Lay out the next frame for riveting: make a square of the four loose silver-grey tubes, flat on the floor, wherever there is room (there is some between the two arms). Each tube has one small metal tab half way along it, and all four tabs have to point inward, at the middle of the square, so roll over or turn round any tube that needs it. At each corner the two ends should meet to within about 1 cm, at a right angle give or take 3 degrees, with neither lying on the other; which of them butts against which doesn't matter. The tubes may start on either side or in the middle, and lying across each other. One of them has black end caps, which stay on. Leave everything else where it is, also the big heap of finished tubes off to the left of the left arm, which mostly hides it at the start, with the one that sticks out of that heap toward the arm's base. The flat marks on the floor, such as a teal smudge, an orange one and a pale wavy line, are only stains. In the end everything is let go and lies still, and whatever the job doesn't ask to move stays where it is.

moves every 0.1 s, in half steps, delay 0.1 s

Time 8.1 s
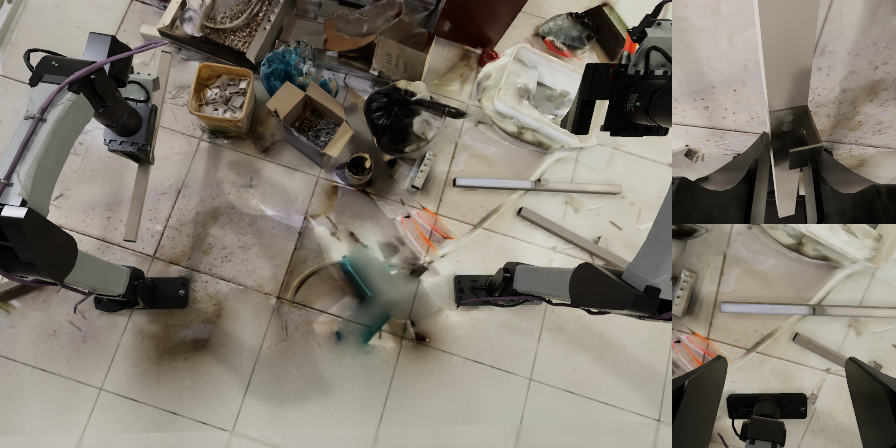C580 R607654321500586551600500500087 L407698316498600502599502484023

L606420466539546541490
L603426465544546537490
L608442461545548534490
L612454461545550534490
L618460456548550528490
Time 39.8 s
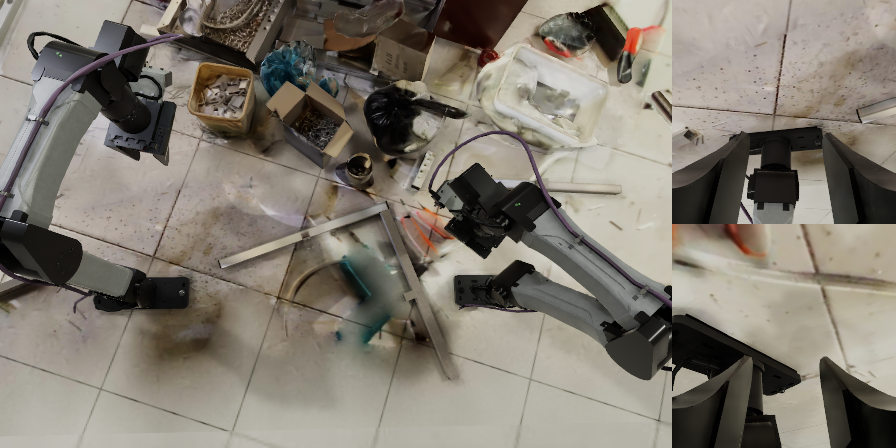C580 R584712281509599508560488579050 L412688314500600501598500482053

R586466608520434495500
R579464604520432500500
R583470603518430501500
R588476605516430497500
R596478607521428493500
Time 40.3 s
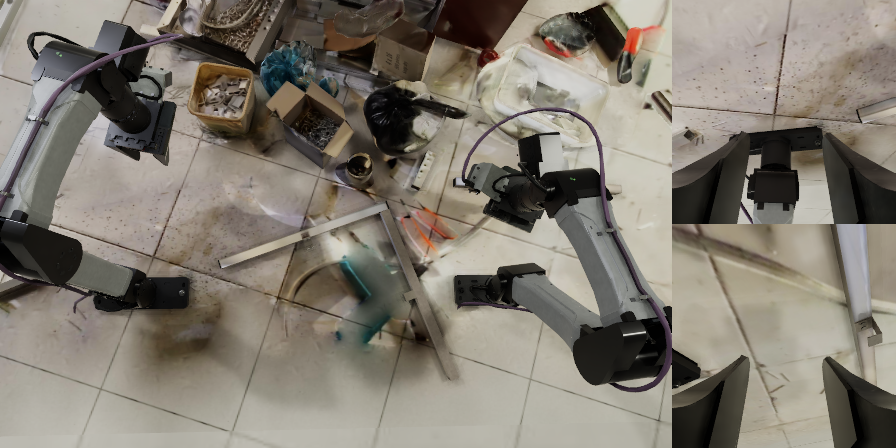C580 R604709296507599515537484592054 L412688314500600501598500482053

R602476611526428490500
R613478600532440487500
R617482591532450487500
R584502567524460489500
R551518549516468492500
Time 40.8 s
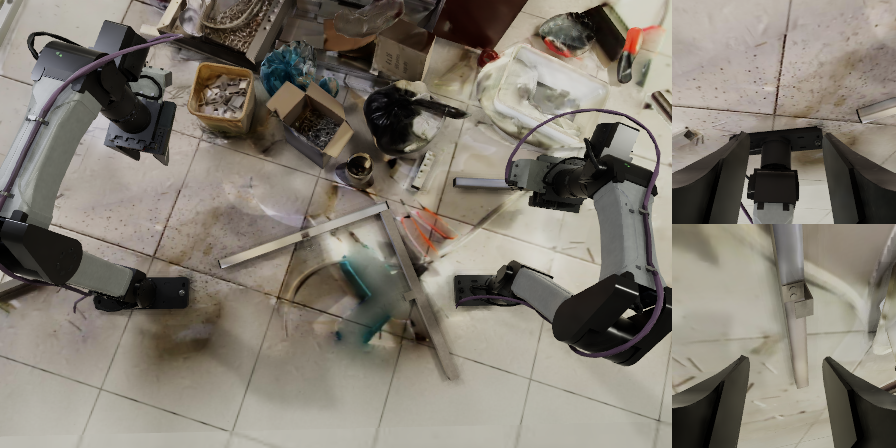C580 R626711308504597524513476596054 L412688314500600501598500482053

R513522529510476498500
R494530507503484501500
R493522499501494502500
R494512501502502504500
R499502507
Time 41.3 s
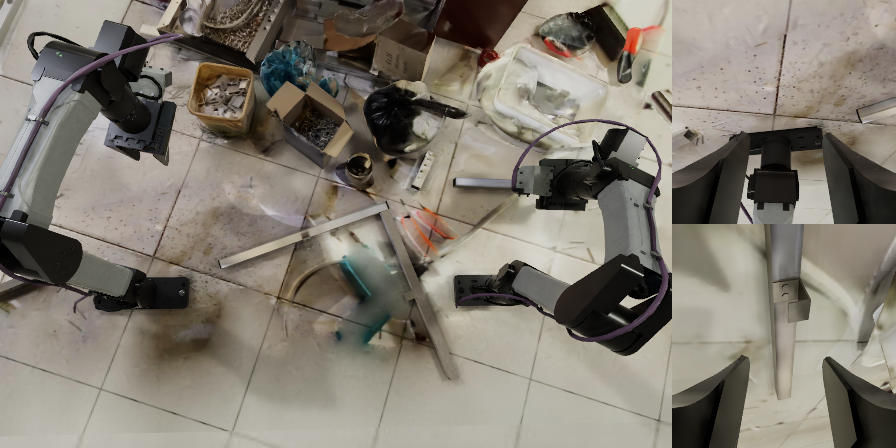C580 R629715310501597526502474597054 L412688314500600501598500482053

R499500507
R499500507
R499500507
R501500506
R501500506
R501500506
R500500504
R500500504
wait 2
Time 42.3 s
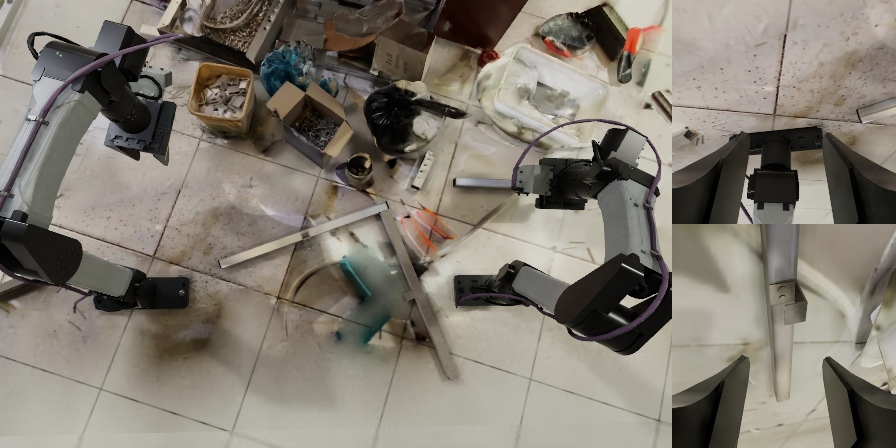C580 R629715310501596527503473596054 L412688314500600501598500482053

hold
R504516514504500500494
R508532523508498498494
R507550519506498499490
R505556515504498498493
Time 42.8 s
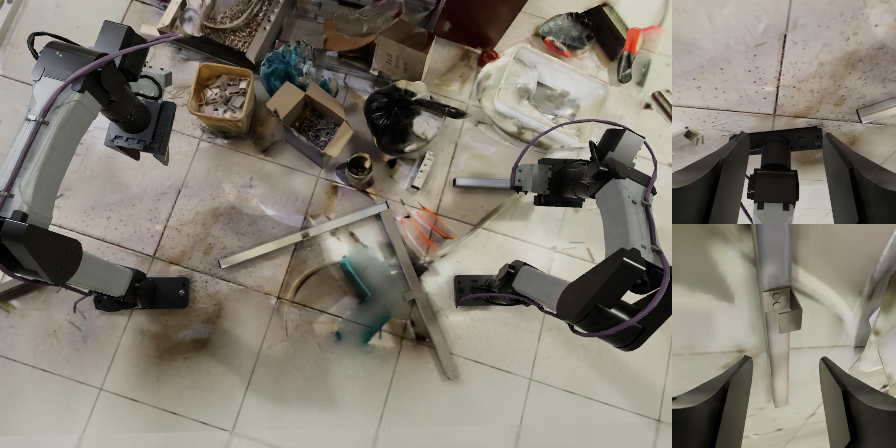C580 R630719312500596528503472596048 L412688314500600501598500482053

R503548512502498499500
R502540508500498500500
R501522506
R501510506
R500502504
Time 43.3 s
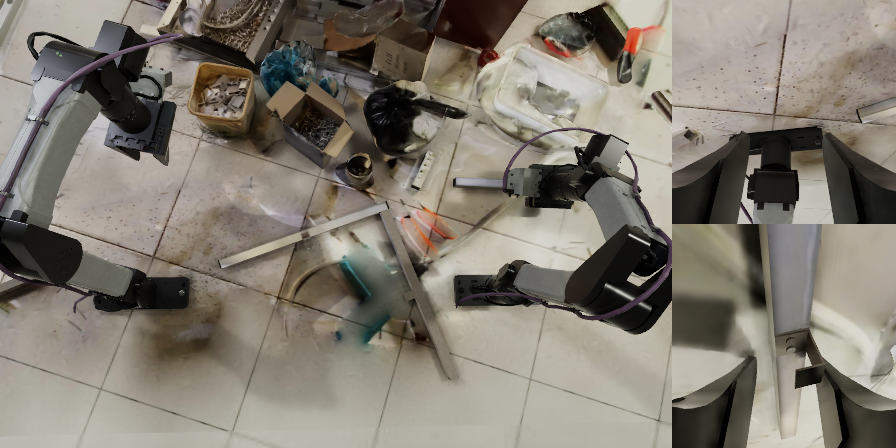C580 R630727312499596527504473596043 L412688314500600501598500482053

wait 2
R497504499
R497504499
R497504499
R496502497
R496502497
R496502497
R496502497
R496502497
R497502499500498500460
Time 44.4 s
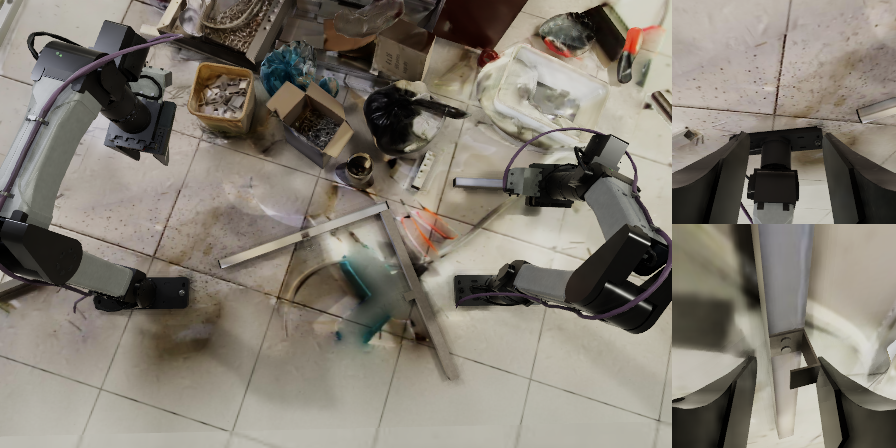C580 R630727313500596528504472596043 L412688314500600501598500482053

R497500499500498500460
R498500501500498500476
R498500501500498500479
R498500501500498500479
R498500501500498500479
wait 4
R491474480490500498490
R486446460479500497490
R471414452476500496490
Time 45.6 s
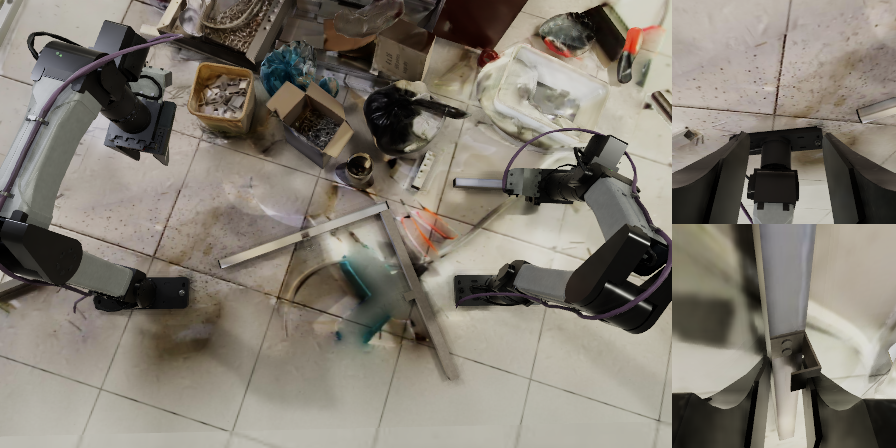C580 R629727312499597526503474596022 L412688314500600501598500482053

R465388452477500493490
R432392448476492491490
R402408435470486492490
R381434425463480491490
R381444421462480489490
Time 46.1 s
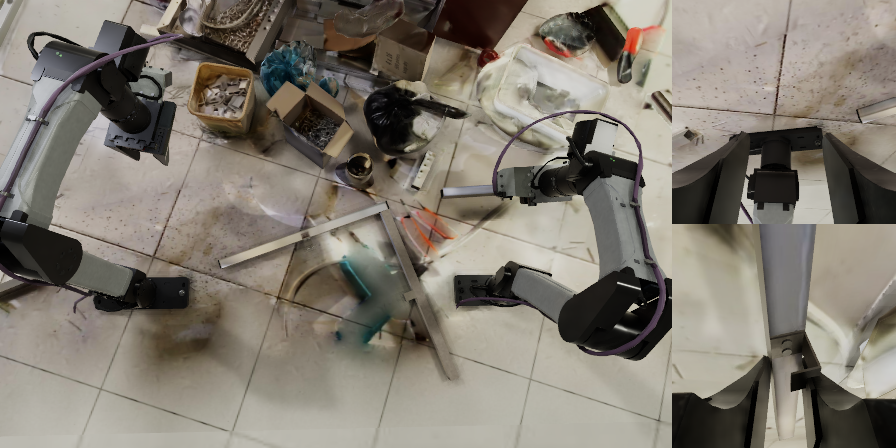C580 R614712307498599515490485598022 L412688314500600501598500482053

R394454419465482486490
R401458420468484484490
R409468419469486481490
R411478418468488479490
R409484408467490480490
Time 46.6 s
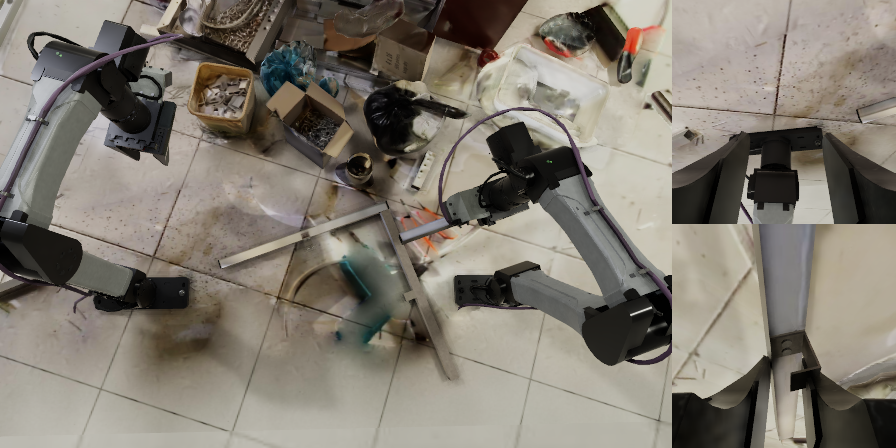C580 R587707295501600495464505593022 L412688314500600501598500482053

R402484398466492485490
R399480388469492486490
R399478382471492485490
R405478372472496482490
R409476366474498481490
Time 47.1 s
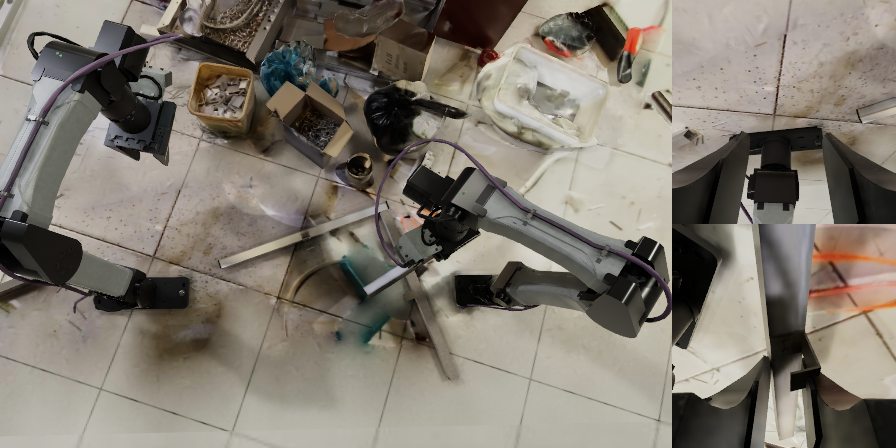C580 R563708277511597478447524581023 L412688314500600501598500482053

R416476358474504481490
R421476354474508481490
R414482348472514487490
R405488343472518493490
R412488338470522492490
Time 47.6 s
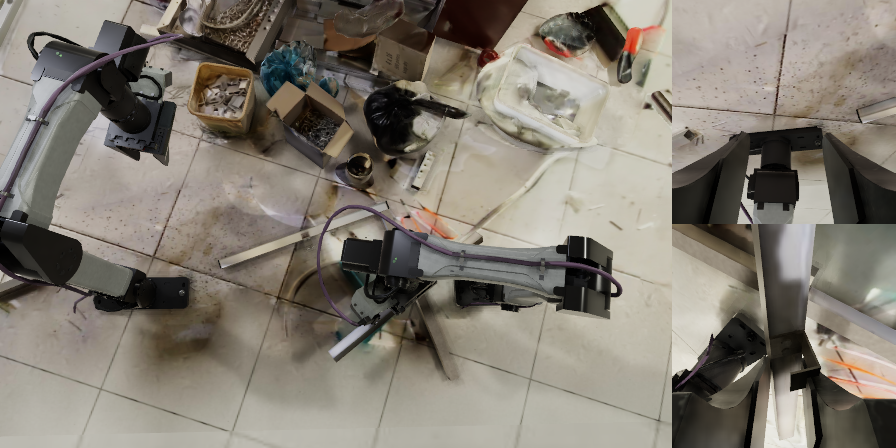C580 R542708250520592466443539572023 L412688314500600501598500482053

R418486333468526488490
R429484328467530482490
R433484324468534478490
R440486323467534476490
R442488324467534476490
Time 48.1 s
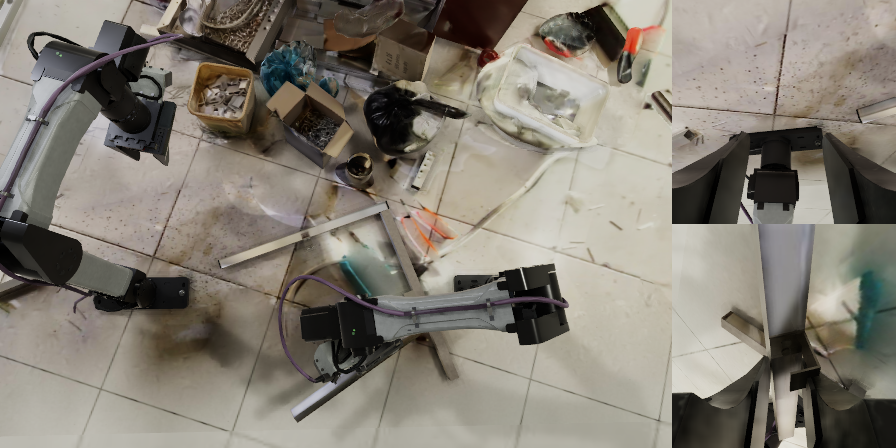C580 R528709218522583449452555569023 L412688314500600501598500482053

R447494335470530479490
R451500342474524481490
R460510375478518486490
R467516405482514489490
R477518442487512491490
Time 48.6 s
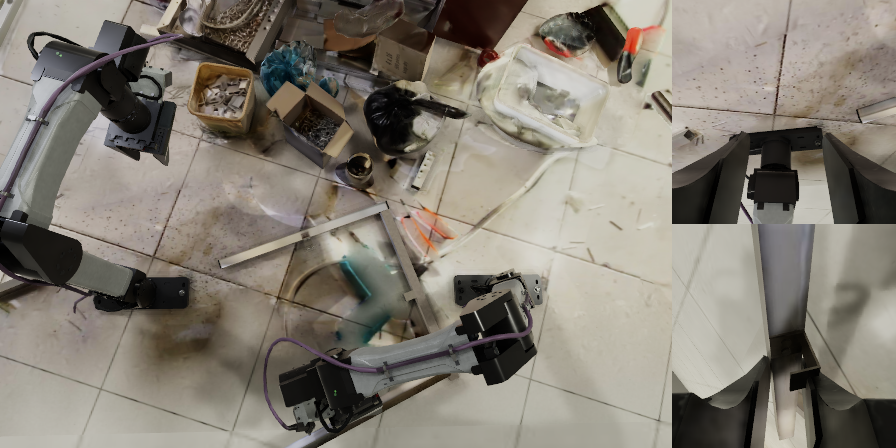C580 R521714190524573436466568565023 L412688314500600501598500482053

R484518461492508493490
R496514478494506492490
R512514488497504488490
R509508496497504488490
R504506505497506488490
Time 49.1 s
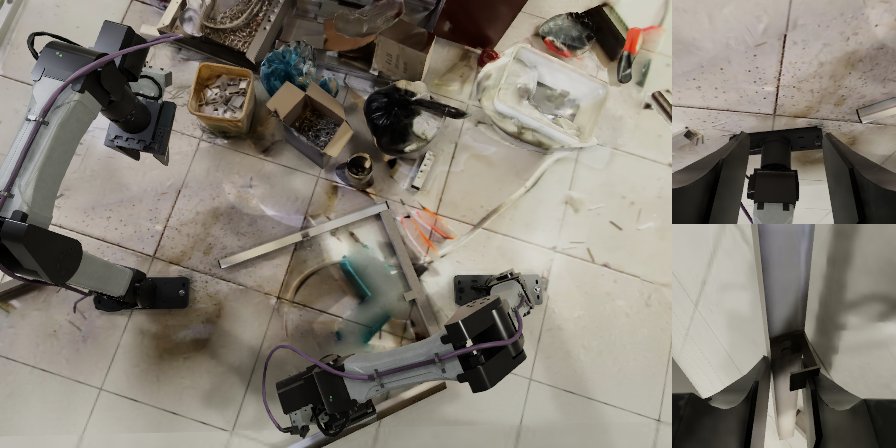C580 R519719186524571434471570565023 L412688314500600501598500482053

R499500503496506491490
R500498500497506493490
R500500500497506493490
R500498500497504493490
R500496500497504493490
R500496500497504493490
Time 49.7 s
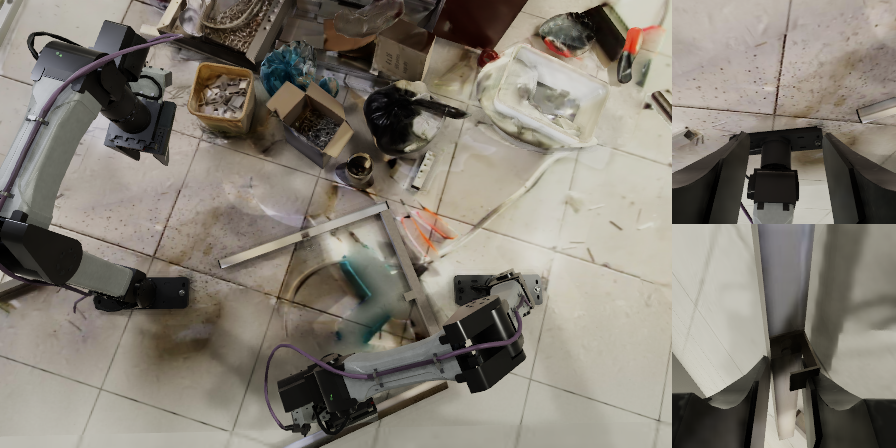C580 R520719186524571434472570565023 L412688314500600501598500482053

R500496500497504493490
R500496500497504493490
R500496500497504493490
R500496500497504493490
R500498500499504494490
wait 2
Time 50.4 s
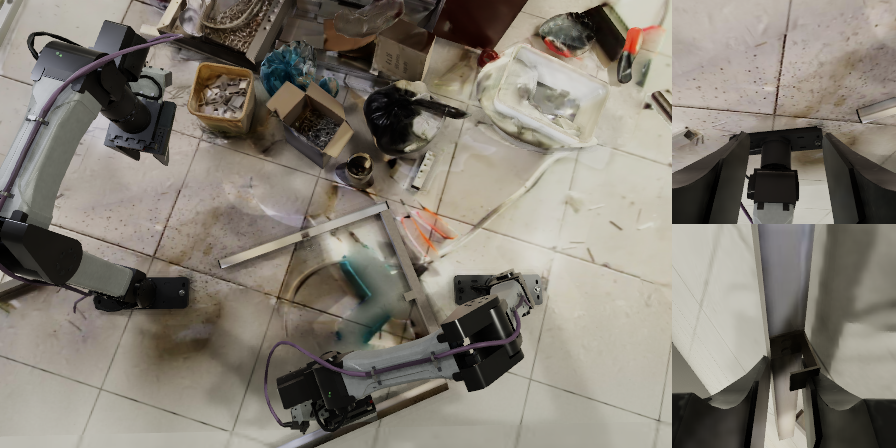C580 R520719187525570433474572565023 L412688314500600501598500482053

hold
R500508500
R500520500
R501530502
R502534504
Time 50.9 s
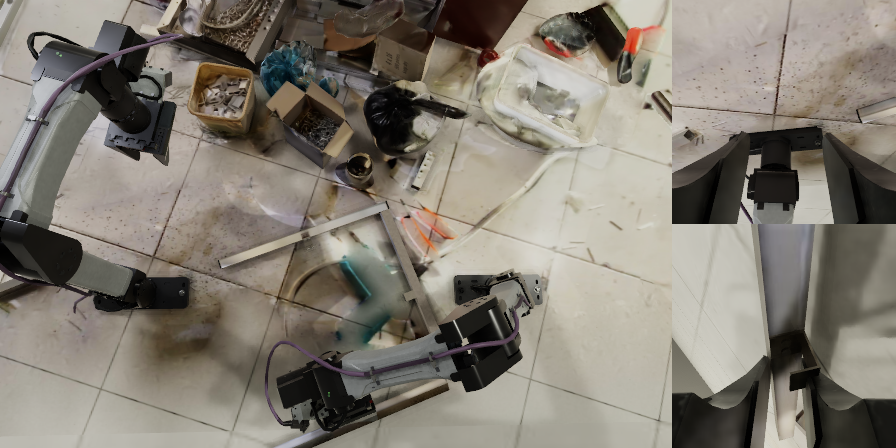C580 R520720186525570433476572565023 L412688314500600501598500482053

R504530503
R504524503
R503520501
R503518501
R503518501
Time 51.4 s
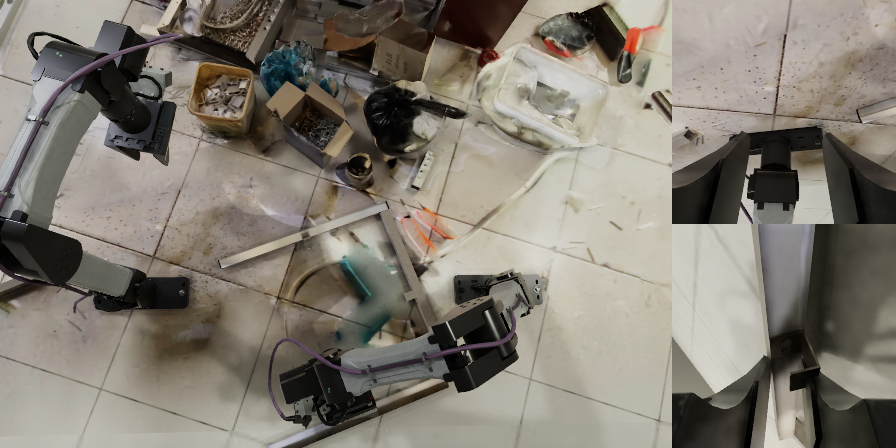C580 R521725187526570433477572566022 L412688314500600501598500482053

R504518503
R503514501
R500510500
R500506500
R500506500
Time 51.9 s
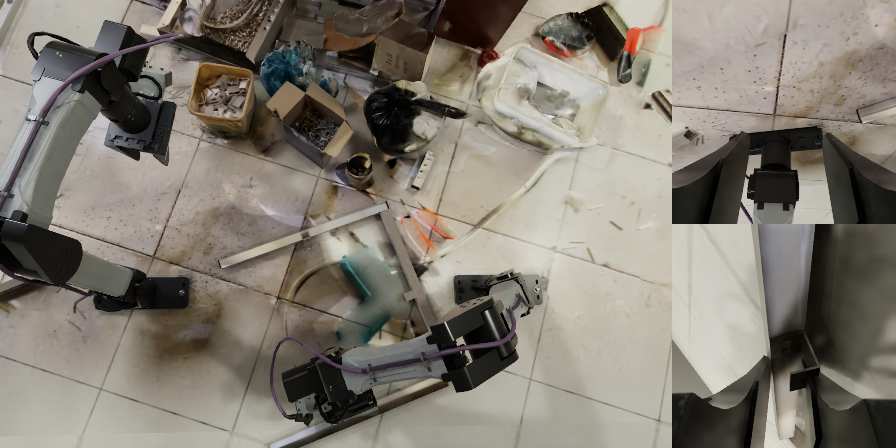C580 R521727187525570433476572565022 L412688314500600501598500482053

R501506502
R501506502
R501506502
R501506502
R501506502
R501504502
R501504502
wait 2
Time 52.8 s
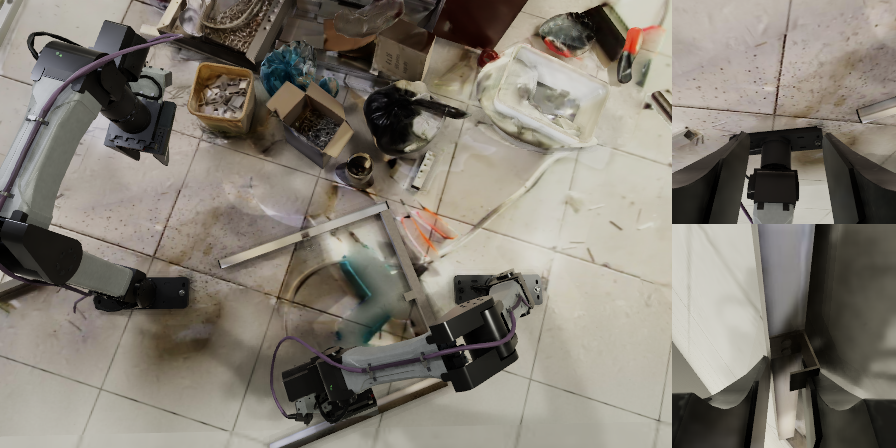C580 R521727187525569432476572565022 L412688314500600501598500482053

R499514507
R493524514499498503490
R495520513501500502514
R498516514504498503507
R497508517506498504512
R495504522509498505505
R493496528509496505505
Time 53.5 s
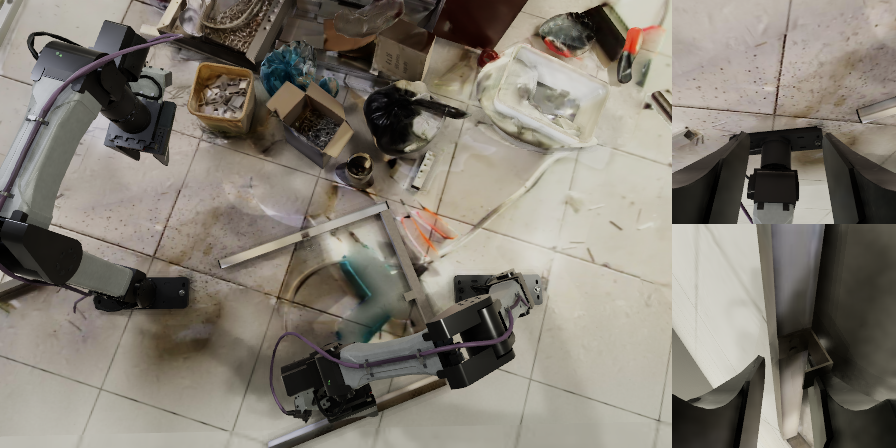C580 R521727187525566429478575562032 L412688314500600501598500482053

R492492535511496506500
R491486537511496506500
R487478535510496507500
R490478522510496507500
R496480511507494506500
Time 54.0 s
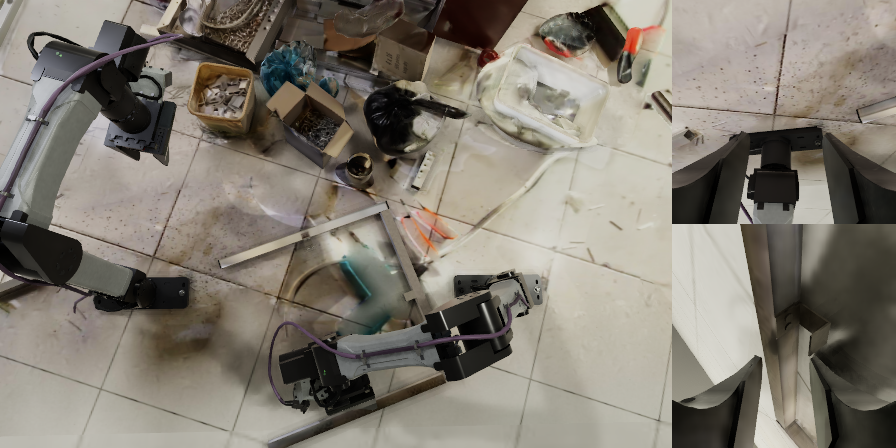C580 R520726192525566430479575563035 L412688314500600501598500482053

R500484504507494506500
R499484503507494506500
R497486504508494507500
R495486503506494508500
R495486503506494508500
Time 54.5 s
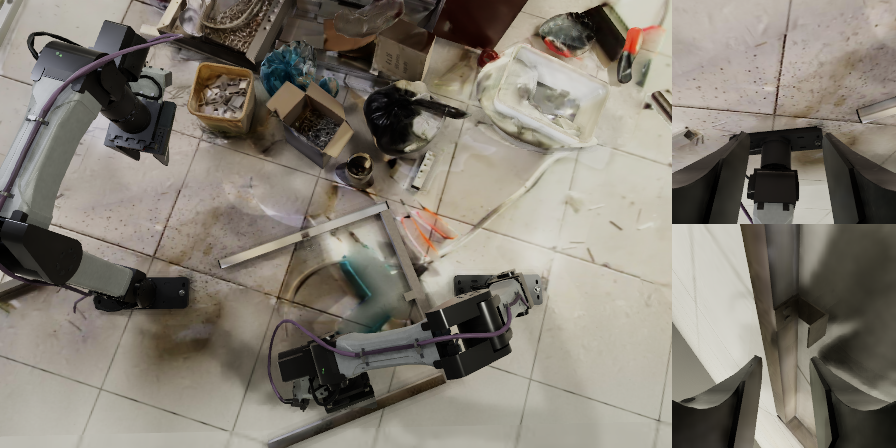C580 R520725193526567430480575564035 L412688314500600501598500482053

R495486503506494508500
R496486502506494508500
R496486502506494508500
R496486502506494508500
R497486504506496508500
R497486504506496508500
R496486502506494508500
R496486502506494508500
R502446519515496508500 L479500521504510500500
R505408535525496511500 L459498541506520499500
R509386571532506512500 L412510557504518500500
R510374601536514516500 L380522569500514500500
R527398639539526508500 L352538567496510500500
R548430661545532497500 L345546565496512500500
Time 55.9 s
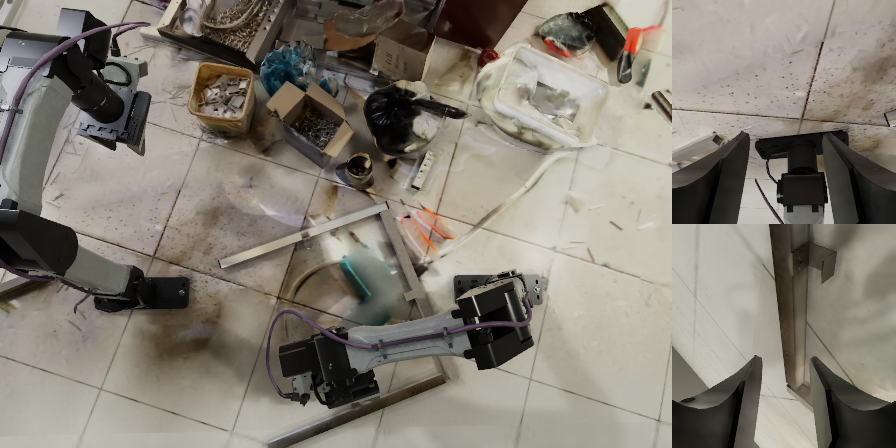C580 R520712202519575436480566572035 L397689319500600501598500481053

R564456666546538490505 L343544560497514499500
R565462664547542487505 L340542559502514499500
R563460660544546491508 L336546554504516500500
R565456659544550491506 L333550549504516500500
R571460657542552487509 L330554548508516503500
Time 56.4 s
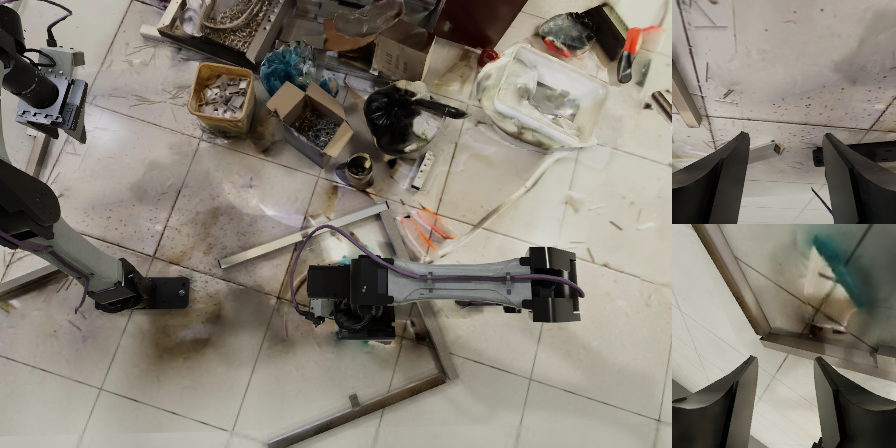C580 R526704233504586449507550586043 L364696327501600498599499483053

R575464652541556483507 L329558549511516506500
R574458653541558483508 L337568543512514508500
R572452654540562486505 L344578539513512509500
R578450649541564483500 L391582526507510506500
R582448647540566481500 L433582518501510502500
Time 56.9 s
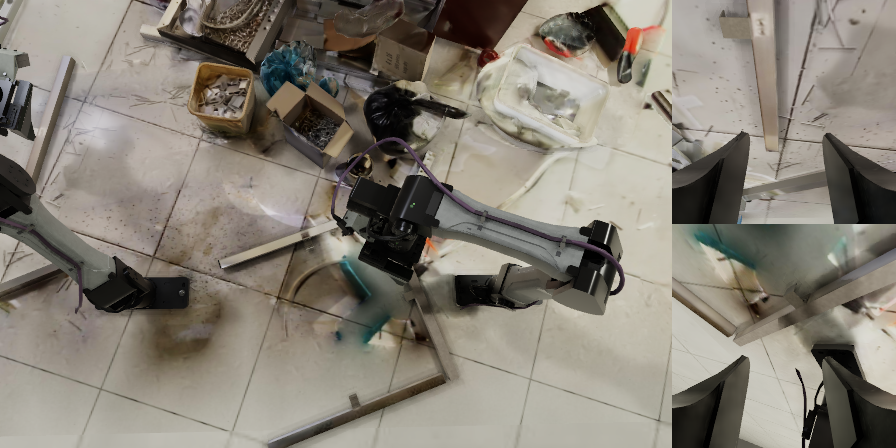C580 R535698263492594467547533582054 L332706332498600503599502483053

R590448641539566480500 L473566508497510499500
R597448638537568476500 L495558504494510496500
R604456633532568470500 L503550501494504496500
R606464627528568465500 L504542500496498495500
R607466616523566465500 L502538504496498497500
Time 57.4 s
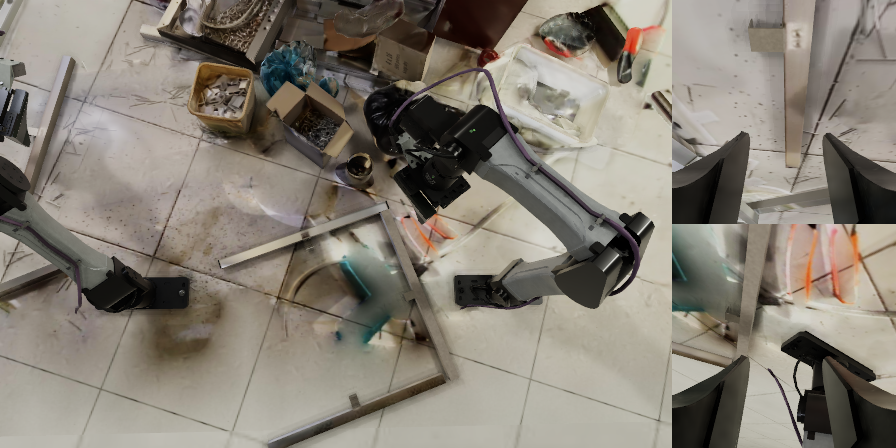C580 R549692292490599488583515554054 L327713331498600502598502482053

R609470606520564467500 L502534504
R597468576515550471500 L500532504
R584466552513538476500 L502532504
R556474520509520481500 L502532504
R536480507505508482500 L502532504
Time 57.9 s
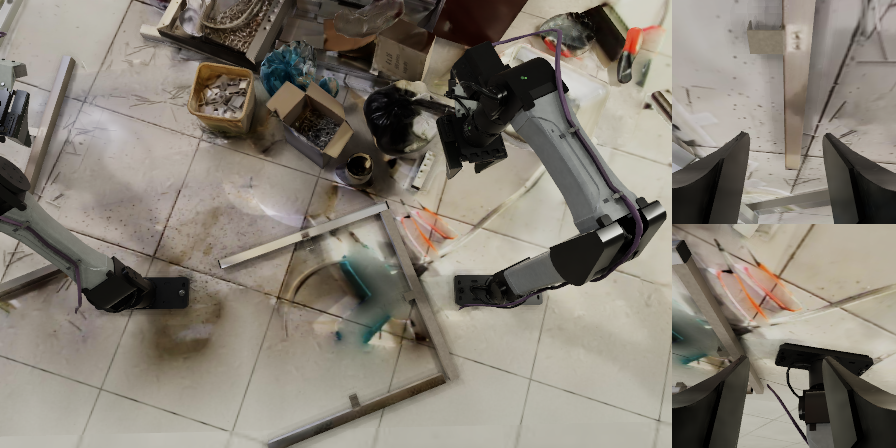C580 R564689310497600497598503520054 L327713331498600502598502482053

R513492505507502490500 L502532504
R501502511507500497500 L502532504
R501502511507500497500 L502530504
R502502510507500497500 L502524504
R505500506506500495500 L503512501
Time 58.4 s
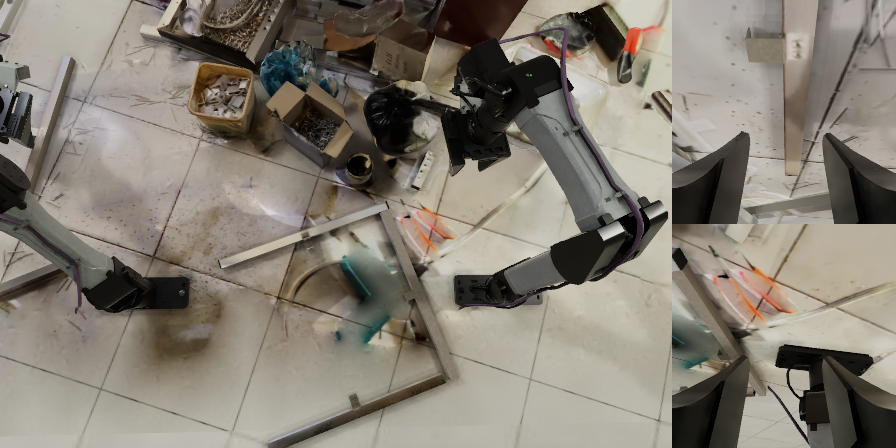C580 R565689311498600498598503518054 L327716331499600501598501482053

R506500504506500493500 L503504501
R506498504506500493500
R508498503504500494500
R508498503504500494500
R508498503504500494500
R508498503506500493500
R508498503506500493500
R508498503506500493500
R508498503506500493500
R508498503506500493500
R508498503504500494500
R508496503504500494500
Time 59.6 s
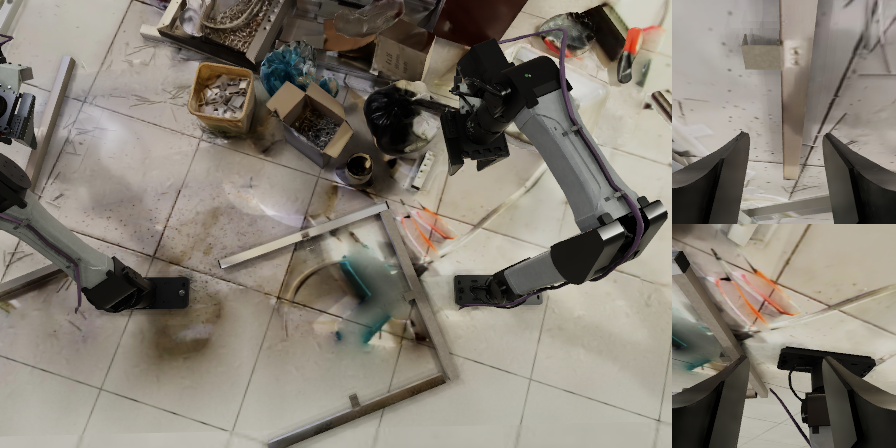C580 R565689311497600499598503517054 L327718331499600501598501482053

R508496503504498494500
R508496503506498493500 L502516508503498501500
R508496503506498493500 L503534516504498503500
R509496505504498494500 L505550515504498503495
R509496505504500494500 L503554512503500501495
R508496503504500494500 L501550506500500500500
R508496503506498493500 L496546502
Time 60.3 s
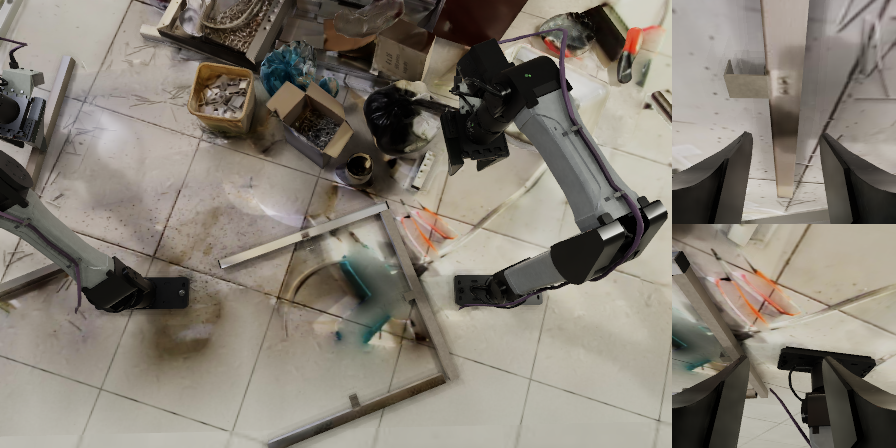C580 R565689311497600499598503517054 L329724332499600501598501483049

R508496503506498493500 L496530502
R508496503504498494500 L496518502
R509496505504500494500 L494508505
R509496505504500494500 L495506504
R508496503506498493500 L496506502
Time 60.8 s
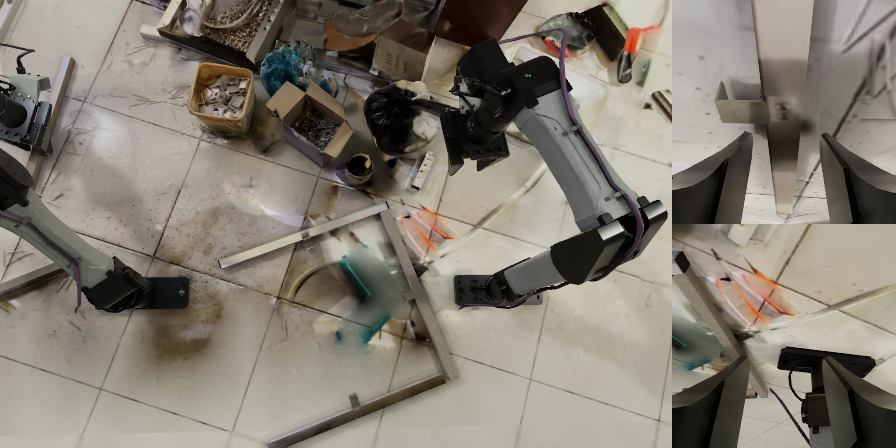C580 R565689311497600499598503517054 L329728332499600501598501483048

R508496503506498493500 L496506502
R508496503504498494500 L498506501
R509496505504500494500 L498506501
R508496503504500494500 L498506501
R508496503506498493500 L498506501
R508496503504498494500 L498506501
R508496503504498494500 L497506499
R508496503504500494500 L498506501
R508496503506498493500 L498506501
R508496503506498493500 L498504501
R509496505504498494500 L498504501
R511496504504500494500 L498504501
R508496503504500494500 L498504501497500499460
R508496503506498493500 L498504501497500499460
R508496503506498493500 L498502501500500500468
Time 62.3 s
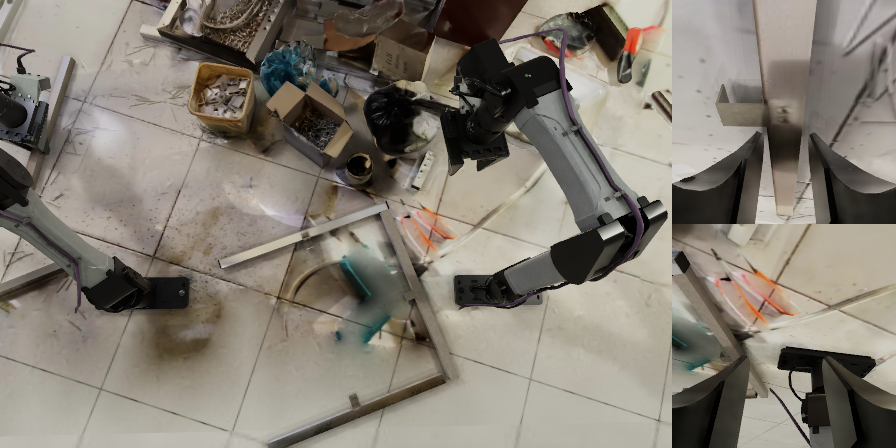C580 R565689311497600499598503517054 L329729332499600501598501483026

R508496503504498494500 L498500501500500500480
R509496505504500494500 L498502501500500500480
R509496505504500494500 L498500501500500500480
R508496503506498493500
R508496503506498493500
R508496503504498494500
R509496505504500494500
R509496505504500494500
R508496503504498494500
R508496503506498493500
R508496503506498493500
R508496503506498493500
R509496505504500494500
R509496505504500494500
R508496503504500494500
R508496503504498494500
R508496503504500494500 L517444494497502499490
R509496505504500494500 L536390488496506497490
R508496503504500494500 L565356479496512497490
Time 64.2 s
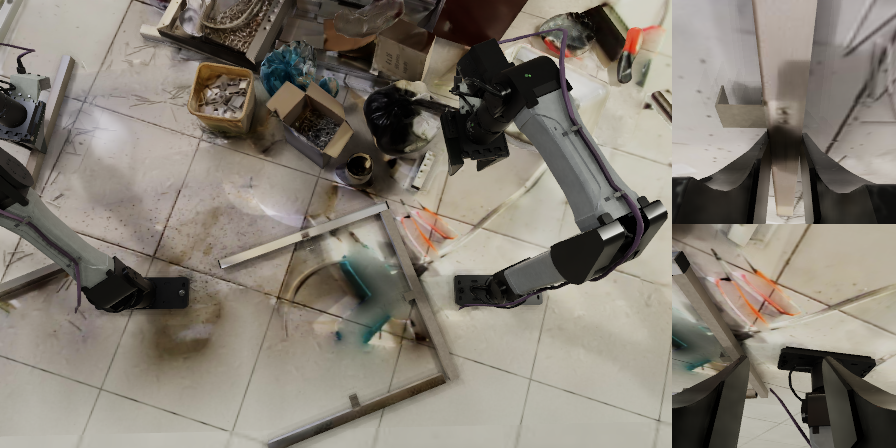C580 R565689311497600499598503517054 L330728332500600500598500482020

R508496503504500494500 L587338468497516499490
R508496503504500494500 L622344443494522496490
R509496505504500494500 L644362424491526495490
R509496505504500494500 L660388408488532492490
R508496503505500496500 L661408405486534493490
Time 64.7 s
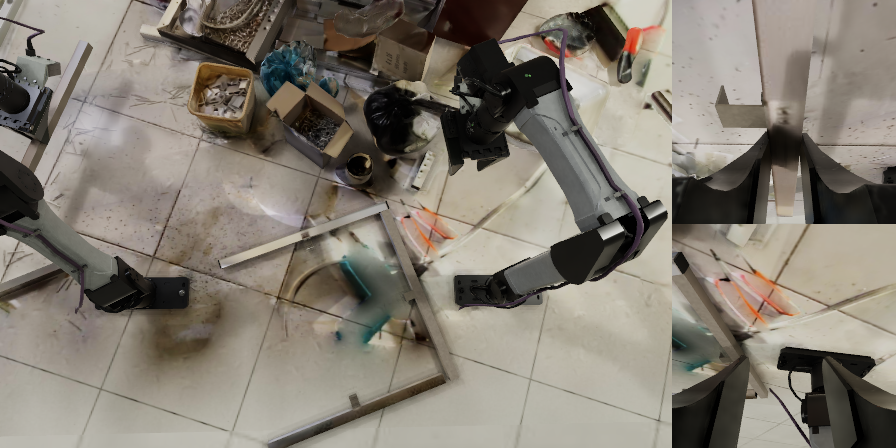C580 R565689311498600499599503517054 L348707329501600498595498469020

R506496504 L656418410489538496490
R505496502 L652424409492540497490
R505496502 L649432402495544498490
R505496502 L643440396497546499490
R506496504 L637452388497552499490
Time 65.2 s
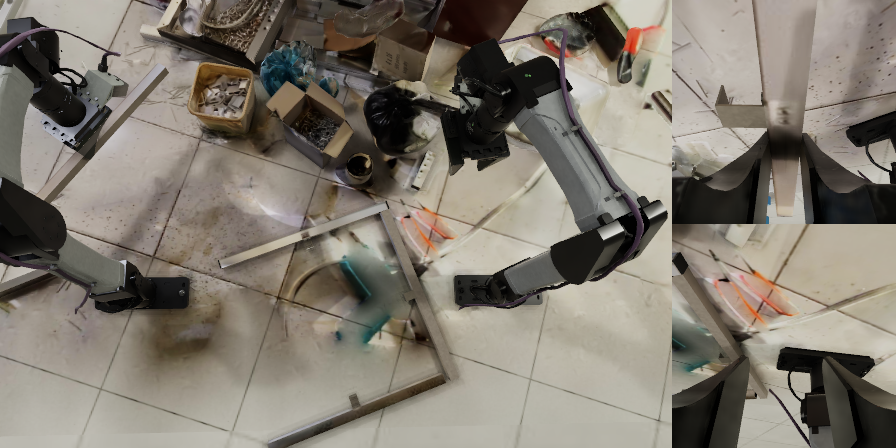C580 R565689311498600499599502517054 L380695317501600493581495441020

R506496504 L632458381500556500490
R505496502 L623468375500562500490
R505496502 L613474368502566499490
R504496503 L592482367502570499490
R503496501 L580488368502572499490
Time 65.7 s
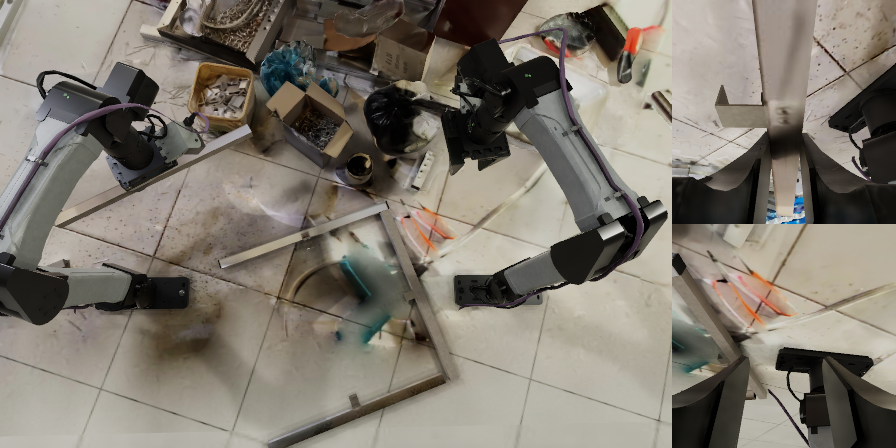C580 R565689311499600499599502517054 L409690299498600495544497410020

R503496501 L564496371502572499490
R503496501 L554500378502572499490
R503496501 L556508388506574493490
R503496501 L565514402509574487490
R503496501 L562522401508576483490
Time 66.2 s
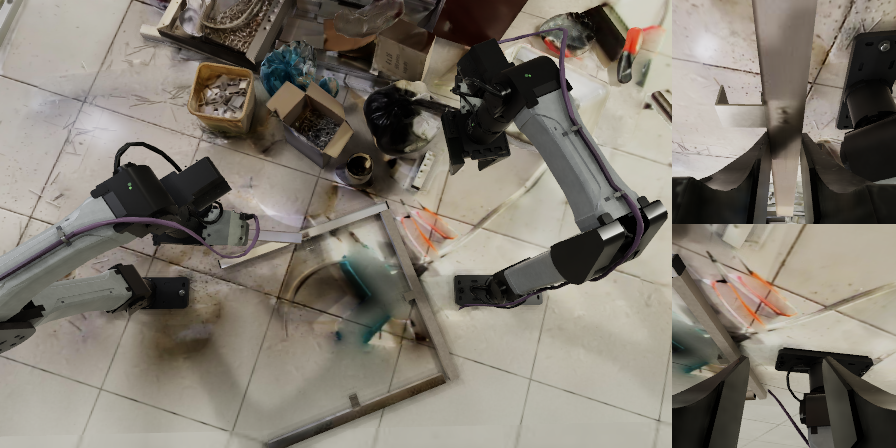C580 R566689311499600499599501517054 L428691276497600498488498401020

R503496501 L560526401507576481490
R502496499 L558532392504576480490
R500496500 L557538385502578481490
R499496498 L554556374501578484490
R499496498 L552574365499578489490
